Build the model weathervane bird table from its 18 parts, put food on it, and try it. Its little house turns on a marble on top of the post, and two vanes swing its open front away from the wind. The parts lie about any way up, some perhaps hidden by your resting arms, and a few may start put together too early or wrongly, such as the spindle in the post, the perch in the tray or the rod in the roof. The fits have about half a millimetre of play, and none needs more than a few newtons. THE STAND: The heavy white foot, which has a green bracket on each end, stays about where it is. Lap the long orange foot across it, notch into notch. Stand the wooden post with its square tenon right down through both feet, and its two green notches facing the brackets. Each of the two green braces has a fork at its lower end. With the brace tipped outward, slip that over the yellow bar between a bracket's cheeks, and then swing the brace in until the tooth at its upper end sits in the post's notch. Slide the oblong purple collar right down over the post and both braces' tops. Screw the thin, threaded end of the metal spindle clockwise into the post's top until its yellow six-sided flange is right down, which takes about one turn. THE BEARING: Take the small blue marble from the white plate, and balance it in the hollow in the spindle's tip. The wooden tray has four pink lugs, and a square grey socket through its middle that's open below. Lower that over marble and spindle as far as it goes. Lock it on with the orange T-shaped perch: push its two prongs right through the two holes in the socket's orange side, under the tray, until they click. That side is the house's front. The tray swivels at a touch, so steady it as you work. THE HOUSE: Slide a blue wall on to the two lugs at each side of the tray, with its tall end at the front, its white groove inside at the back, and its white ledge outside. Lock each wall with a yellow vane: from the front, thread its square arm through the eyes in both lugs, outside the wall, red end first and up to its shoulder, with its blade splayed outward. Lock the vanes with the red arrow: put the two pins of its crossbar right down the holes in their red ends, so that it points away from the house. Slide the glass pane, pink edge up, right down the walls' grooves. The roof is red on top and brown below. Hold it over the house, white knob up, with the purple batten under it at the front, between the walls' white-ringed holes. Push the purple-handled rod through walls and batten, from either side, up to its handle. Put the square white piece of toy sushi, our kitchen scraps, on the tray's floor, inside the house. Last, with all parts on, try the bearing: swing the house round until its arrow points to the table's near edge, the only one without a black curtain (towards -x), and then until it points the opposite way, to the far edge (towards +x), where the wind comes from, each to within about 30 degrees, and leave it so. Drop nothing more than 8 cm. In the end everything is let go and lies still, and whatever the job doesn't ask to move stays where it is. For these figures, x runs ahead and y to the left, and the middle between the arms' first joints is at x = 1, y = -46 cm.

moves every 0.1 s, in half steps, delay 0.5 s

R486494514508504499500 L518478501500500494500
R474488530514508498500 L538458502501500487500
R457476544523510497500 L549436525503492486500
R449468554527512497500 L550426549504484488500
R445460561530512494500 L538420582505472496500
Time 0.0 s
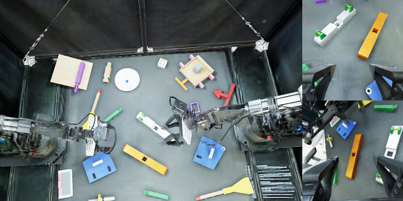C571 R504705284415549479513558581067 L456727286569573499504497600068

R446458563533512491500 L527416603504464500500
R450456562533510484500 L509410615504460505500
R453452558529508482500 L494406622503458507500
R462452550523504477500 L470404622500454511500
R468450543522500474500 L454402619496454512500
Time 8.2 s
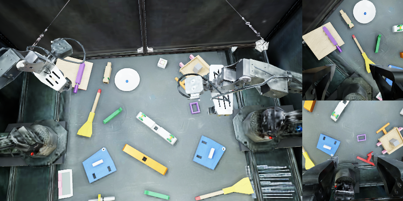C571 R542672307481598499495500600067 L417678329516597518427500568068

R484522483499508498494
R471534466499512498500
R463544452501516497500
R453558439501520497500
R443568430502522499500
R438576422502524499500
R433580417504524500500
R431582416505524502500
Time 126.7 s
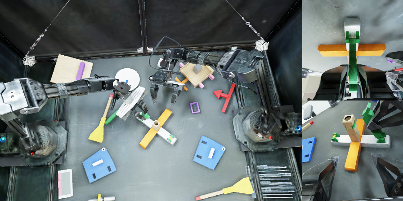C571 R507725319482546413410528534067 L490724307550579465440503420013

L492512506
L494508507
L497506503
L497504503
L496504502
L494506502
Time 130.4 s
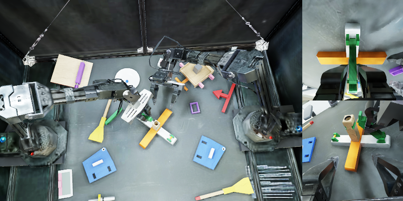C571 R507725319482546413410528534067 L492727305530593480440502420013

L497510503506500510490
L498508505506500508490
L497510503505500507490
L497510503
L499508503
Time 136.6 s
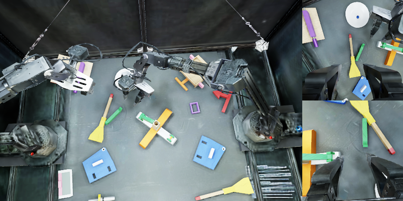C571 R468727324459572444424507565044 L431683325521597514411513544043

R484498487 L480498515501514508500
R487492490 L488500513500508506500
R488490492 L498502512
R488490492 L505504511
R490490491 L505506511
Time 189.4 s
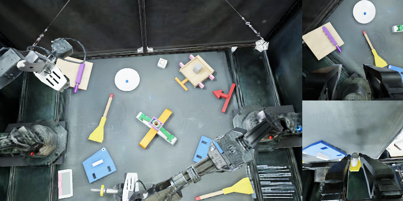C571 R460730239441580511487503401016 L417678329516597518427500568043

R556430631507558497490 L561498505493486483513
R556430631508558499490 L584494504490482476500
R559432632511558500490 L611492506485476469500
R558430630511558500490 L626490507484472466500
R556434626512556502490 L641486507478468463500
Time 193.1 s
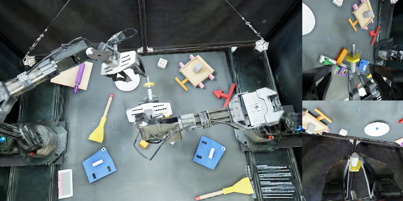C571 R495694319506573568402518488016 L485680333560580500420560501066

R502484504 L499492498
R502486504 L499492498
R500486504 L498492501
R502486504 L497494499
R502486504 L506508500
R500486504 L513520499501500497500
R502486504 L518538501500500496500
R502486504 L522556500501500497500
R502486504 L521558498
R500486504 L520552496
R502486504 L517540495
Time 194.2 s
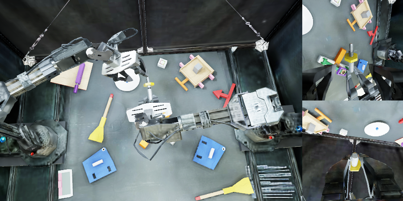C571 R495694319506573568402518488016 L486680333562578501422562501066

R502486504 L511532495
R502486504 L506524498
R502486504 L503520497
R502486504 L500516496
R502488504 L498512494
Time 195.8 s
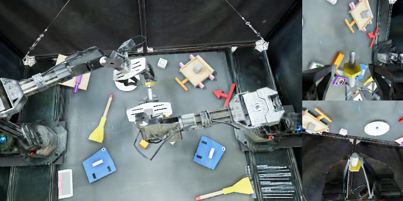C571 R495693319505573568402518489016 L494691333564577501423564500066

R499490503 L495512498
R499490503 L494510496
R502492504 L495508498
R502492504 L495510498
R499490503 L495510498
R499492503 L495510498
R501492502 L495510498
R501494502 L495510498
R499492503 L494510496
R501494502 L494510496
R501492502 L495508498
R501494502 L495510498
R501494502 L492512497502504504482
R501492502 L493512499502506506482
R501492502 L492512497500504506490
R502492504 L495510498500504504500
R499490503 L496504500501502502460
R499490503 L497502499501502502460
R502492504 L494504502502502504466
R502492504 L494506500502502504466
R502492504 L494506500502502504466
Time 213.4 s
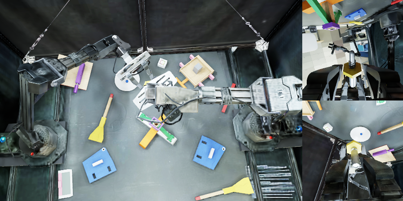C571 R494682325486588545422518440015 L494691329563518424422520441059

L497506499
L497504499
L497506499
L497504499
L497504499
L497504499
L499506498
L497504499
L497504499
L497504499
L497504499
L497504499
L497504499
L497504499
L497504499
L497504499
L497504499
L499504498
L497504499
L497506499
L487502512
L478498524
L459494547
L447488565
R504504490495494493490 L416488537522506502500
R505504476490488491490 L389488504542514502500
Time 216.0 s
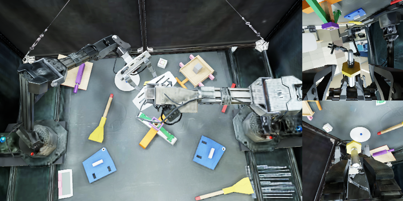C571 R494683326487588545422519441015 L494691330563518424422520440066

R508506456482476483490 L371478471562522498500
R507508443477470481490 L361476458571526499500
R511508426470460480490 L360480454576530501500
R512510415465454478490 L360484458579530502500
R512510413465452482490 L367488466580532504500
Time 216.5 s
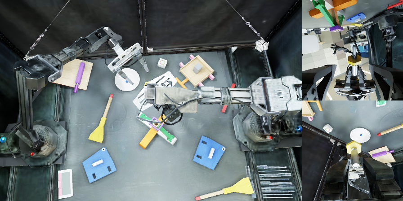C571 R495684324489590543424520438015 L480690338560526425420525445066

R512510413463454485490 L375488474580534504500
R510510425468460490490 L386492480577536507500
R507512434473464492490 L391492488577536509500
R504522457483478496490 L404492494574536513500
R503534475490490497490 L413494499573538513500
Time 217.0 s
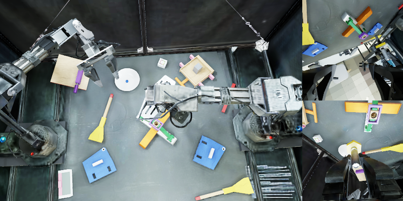C571 R498687311496598520449515415015 L451685329546566440413548487066

R500532485495496498490 L429496506564536515500
R499524487 L440496512559532517500
R501514491 L451500513551526518500
R501506491 L460500514544524517500
R501502491 L472502516537520515500
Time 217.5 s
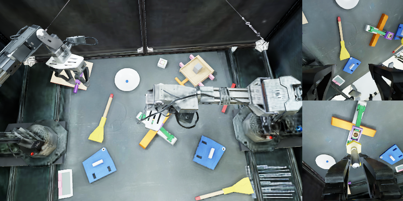C571 R500691301499600503468502405015 L429680326530593477415537538066

R501502491 L476504516529516514500
R501502491 L485508515520512511500
R501504491 L488508513513508510500
R501502491 L492510512508504508500
R501502491 L495510509505504507500
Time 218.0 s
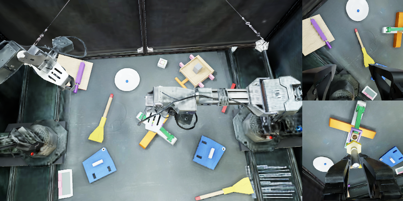C571 R499693300500600502468502405015 L419677328521597509423511563066

R500502489 L497512508502502506500
R500504489 L499510507500502506500
R501502491 L499512507500502506500
R501502491 L499512507500502506500
R501502491 L499512507500502506500
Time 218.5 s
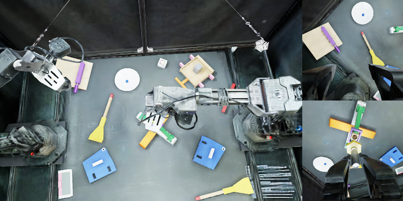C571 R499693300500600502469502405015 L417676329519597518426502567066

R501502491 L497512508500502506500
R501502491 L499512507
R501502491 L499512507
R500502496 L499510509
L497510510500502506500
L499512507500502506500
L499512507
L497512508500500506500
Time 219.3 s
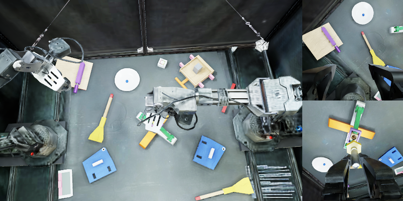C571 R499693299500600501469501405015 L417676329519597518426502568066

L497512510
L499512507
L499510507
L499512507
L499510507
L499510507
L499512507
L497512508
L497512510
L497510510
R502506499 L499510507
R502508499 L497510510
R501508497 L499512509
R501506497 L497512508
R501502497 L497510510
R501500497 L497512510
L497512508
L497512508
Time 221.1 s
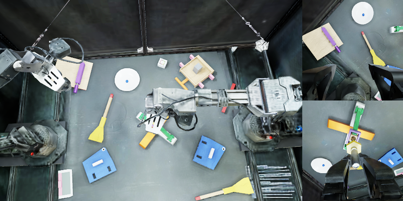C571 R500695299500600501470501405015 L417676329518597518427501568066

R500498496 L497512510
L499510507
L499510509
R500496496 L497512510
R501496497 L497512510
R500496500 L499512507
R500496500 L497512510
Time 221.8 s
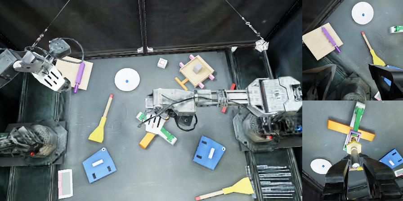C571 R500696299501600501470501405015 L417676329518597518427501568066

R500494500 L497512510
R500494500 L497512510
R500494500 L497512510
R500496500 L499512507
R500494500 L499508507
R500496500 L500506504
R500494500 L501506502
R500496500 L501506502
R500496500 L499506503
R500496500 L499504503
R500496500 L501504502
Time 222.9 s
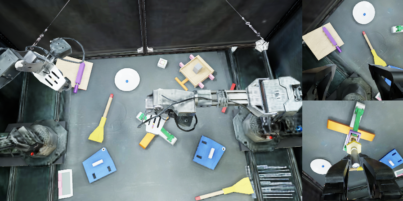C571 R500696299501600501470501405015 L417677329517597518427500568066

R500494500 L501504502
R500494500 L501506502
R500494500 L499506503
R500494500 L499504503
R500494500 L501504502
R500498500 L499504503
R500500500 L499504503
R500502500 L499506503
R500504500 L499504503
R500502500 L499504503
R499504498 L501504502
R502508499 L499504503
R500514500 L501504502
R501510497 L501504502
R499510498 L501504502
R499512498 L501504502
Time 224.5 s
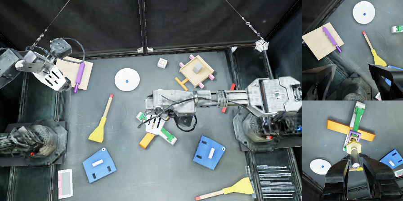C571 R500697299500600501470501405015 L417677329517597518427500568066

R499512498 L501504502
R500514500 L501504502
R499516498
R499514498
R500516500
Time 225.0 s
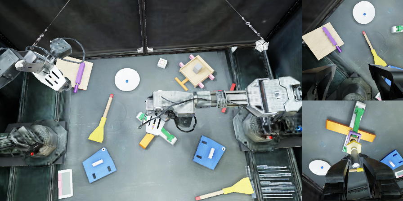C571 R500699299500600501470501405015 L417677329517597518427500568066

R500520500
R502520499
R499520498
R501522497
R499518498
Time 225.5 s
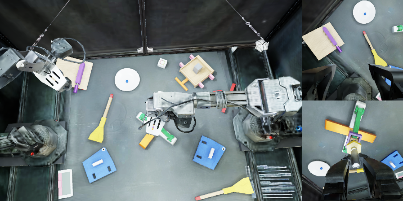C571 R500702299499600501470501405015 L417678330516597518427500568066

R499516498
R500512500
R500512500
R502512499
R500508500
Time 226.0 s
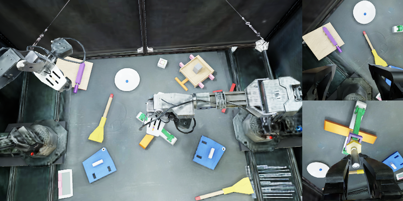C571 R500704299499600501470501405015 L417678330516597518427500568066

R500506500
R500504500
R500506500
R500506500
R500506500
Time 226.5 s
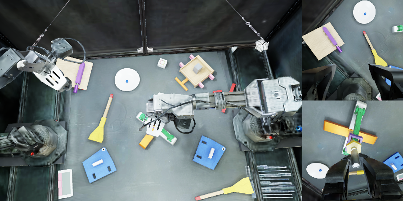C571 R500705299499600501470501405015 L417678330516597518427500568066

R499506498
R500506500
hold
R500504500
R500504500
R500506500
R500504500
R500504500
R500504500
R500504500
R500504500
R500504500
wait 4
R500502500502542499490
R499506498500584500490
R499504498500606500490
R497504499500612500490
R497506499500612500490
R497504499500612500490
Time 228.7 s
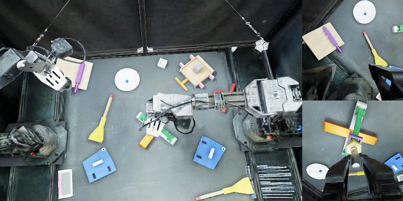C571 R500706299500600501461501408015 L417678330516597518427500568066

R497504499500612500490
R497504499500612500490
R496504500500612500490
R497504499498612501490
R496502500498612501490
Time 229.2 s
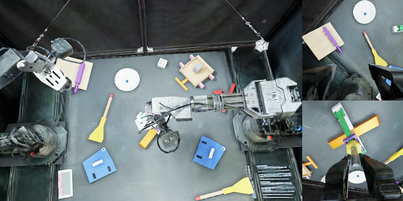C571 R500706298501600503403502475015 L417678330516597518427500568066

R496504502498614501490
R497504503498614501490
R497504503498614501490
R497504503498614501490
R495502504498614501490
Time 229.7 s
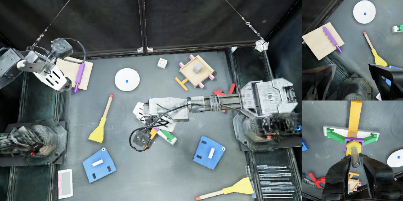C571 R500706298502600503422500563015 L417678330516597518427500568066

R497504503498614501490
R498504505498614501490
R498504505498614501490
R500504506498614501490
R500506506498616501490
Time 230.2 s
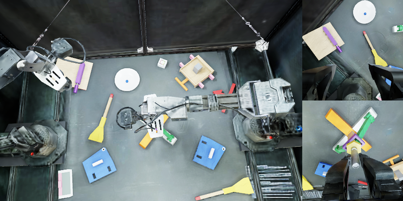C571 R500707297503600502505498600015 L417678330516597518427500568066

R500504504498614501490
R502506506498614501490
R502504506498614501490
R502504506498614501490
R502504504499614503490
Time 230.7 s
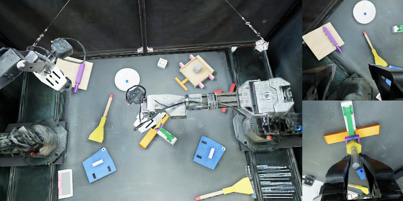C571 R499707297503600500584498555015 L417678330516597518427500568066

R502504504500614500490
R502504504500614500490
R503504503500612500490
R504504500501612502490
R503504501501586502490
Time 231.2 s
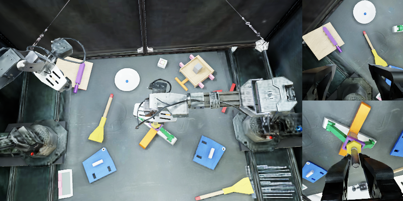C571 R499707298501600500593499464015 L417678330516597518427500568066

R504504498500558500490
R503504501500534500490
R503504501500522500490
R503504501500512500490
R503504501
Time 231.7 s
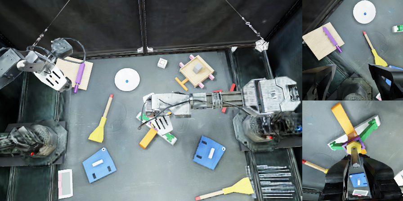C571 R499708299500600501531501405015 L417678330516597518427500568066

R502504499
R503504501
R503504501
R503504501
R503504501
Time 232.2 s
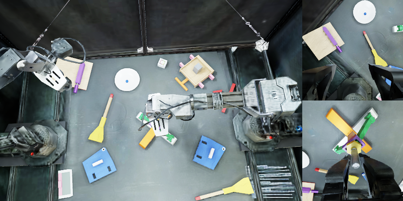C571 R499708299500600501515501401015 L417678330516597518427500568066

R503504501
R502504499
R502502499500502500515
R501502502500502500515
R501500502500500500512
R501498502
R501498502500464500500
R501500502500428500500
R499500503500410500500
R498498505500410500500
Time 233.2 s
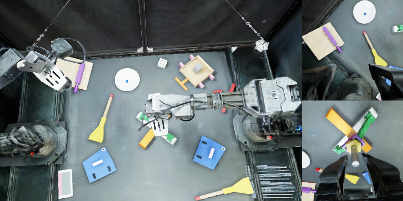C571 R499708298500600501515501401029 L417678330516597518427500568066

R496496506501410502500
R495494509499410503500
R495494509499408503500
R494494511499408503500
R494494511501444502500
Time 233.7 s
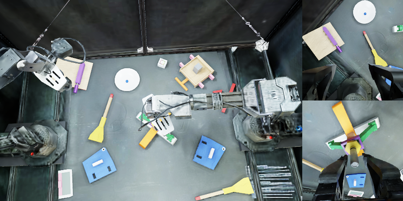C571 R500708297501600500562500421029 L417678330516597518427500568066

R495494513501480502500
R496494512
R496494512
R494492511
R496494512
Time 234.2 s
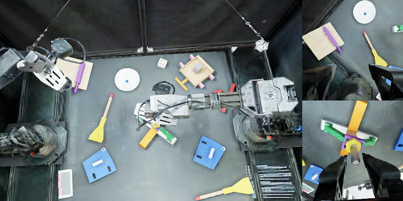C571 R499708297502600499598498479029 L417678330516597518427500568066

R496494512
R494494511
R496494512
R494494511
R494494511
R494494511
R495494513
R496494512
R496494510
R497494508
R495494509
R495494509
R497496508
R497494508
